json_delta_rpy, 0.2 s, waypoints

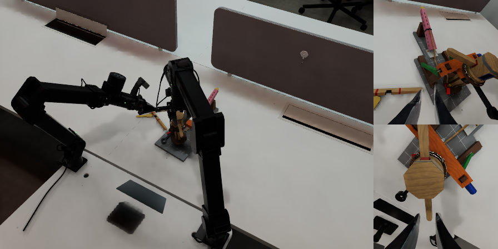R 247 -21 180, -2 -1 -100, 65 -76 -1, 22. L 299 134 126, 56 -68 -48, -55 -73 40, 18. Camera -491 -472 1125, 58 33 -74, 50 -86 0

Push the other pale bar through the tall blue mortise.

{"right": {"position": {"x": 0.2, "y": 0.2, "z": 0.2}, "rotation": {"roll": 0.1, "pitch": 0.0, "yaw": 0.0}}, "left": {"position": {"x": 23.0, "y": 4.1, "z": -16.0}, "rotation": {"roll": 3.1, "pitch": 16.3, "yaw": 11.6}}}
